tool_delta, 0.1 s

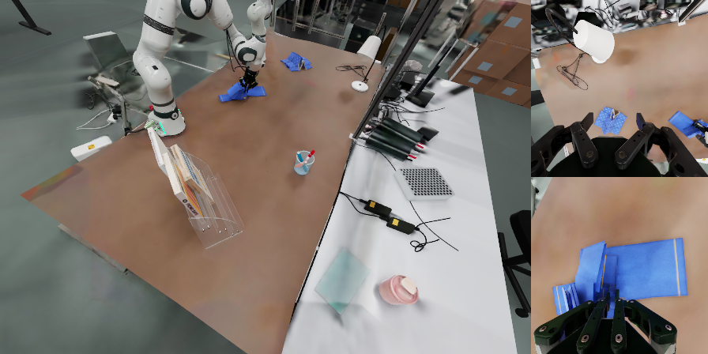R -63 827 1337, -21 98 8, 97 19 14, 13. L 530 384 1607, 3 100 4, -63 5 -78, 85. Camera 869, 7 81 58, 100 -9 0

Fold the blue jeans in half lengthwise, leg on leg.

R499500500499500501488
